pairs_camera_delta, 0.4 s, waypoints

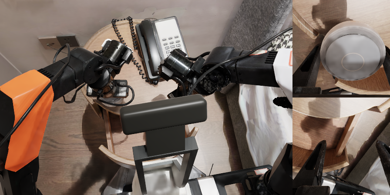R 104 -7 683, -10 13 99, 82 -55 16, 71. L -105 -12 709, 1 17 98, 100 4 -2, 79. Camera 1307, 0 -37 -93

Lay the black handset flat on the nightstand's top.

R: position x=-76 y=-142 z=+39 rotation rx=+17.8 ry=-1.1 rz=+20.5 grip=+1 | L: rotation rx=-0.1 ry=+0.0 rz=+0.0 grip=-20
